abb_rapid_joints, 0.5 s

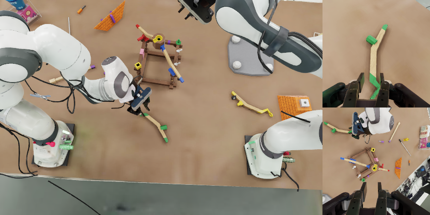R joints 22 -19 26 -103 11 111 -101, 325 -65 567, 24 36 -90, 47 78 43, 27. L joints -27 14 -41 -148 -68 163 127, 140 80 60, -31 -40 -86, -81 59 1, 36. Camera -262 -6 1205, 35 0 -94, 5 -100 2
T_ROB_R: MoveAbsJ [22.0,-18.8,25.7,-102.9,11.5,111.1,-101.1], vmax, fine, tool0;
T_ROB_R: g_MoveTo 26.5;
T_ROB_L: MoveAbsJ [-26.6,13.8,-40.6,-147.5,-68.4,162.5,126.5], vmax, fine, tool0;
T_ROB_L: g_MoveTo 35.6;

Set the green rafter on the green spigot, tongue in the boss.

T_ROB_R: g_MoveTo 27.1;
T_ROB_L: MoveAbsJ [-28.6,26.1,-42.4,-142.1,-74.7,172.2,134.4], vmax, fine, tool0;
T_ROB_L: g_MoveTo 32.4;
